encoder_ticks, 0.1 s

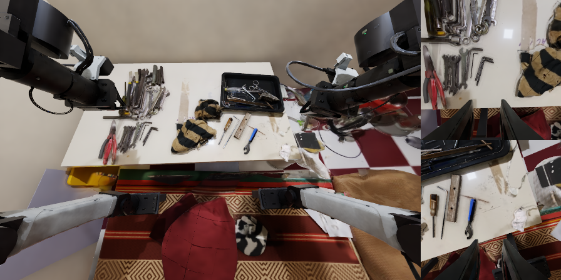R joints 3 79 91 -85 2 23, 266 -314 258, 29 -2 -96, -33 -94 -8, 25. L joints -10 84 97 -83 -3 -9, 296 277 264, 33 0 -94, -1 -100 0, 30. Camera 55 4 562, 37 -3 -93, -3 -100 1
2080,2944,3086,1076,2072,2304,25,1932,3007,3146,1101,2010,1943,30

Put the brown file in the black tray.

2080,2954,3089,1071,2076,2303,26,1932,3007,3146,1101,2010,1943,30
